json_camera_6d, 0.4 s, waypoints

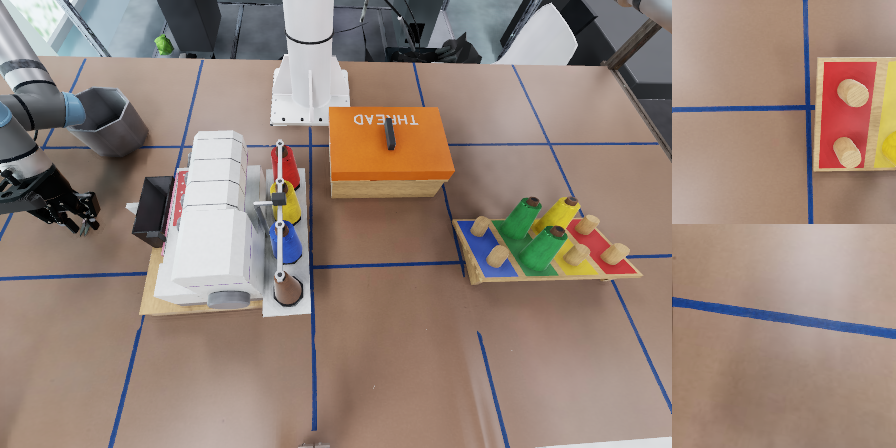R -637 7 705, 2 70 71, -97 17 -14, 44. L 790 -114 576, -6 45 89, -100 0 -6, 88. Camera 705, 5 -42 -91
{"right": {"position": [-0.637, 0.007, 0.705], "rotation": [0.222, 0.694, -0.685, -0.975, 0.169, -0.145], "gripper": 0.044}, "left": {"position": [0.790, -0.114, 0.576], "rotation": [0.032, 0.894, -0.447, -0.998, 0.004, -0.064], "gripper": 0.088}}

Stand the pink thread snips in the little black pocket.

{"right": {"position": [-0.635, -0.042, 0.657], "rotation": [0.226, 0.696, -0.682, -0.974, 0.177, -0.142], "gripper": 0.045}, "left": {"position": [0.790, -0.114, 0.576], "rotation": [0.032, 0.894, -0.447, -0.998, 0.004, -0.064], "gripper": 0.088}}
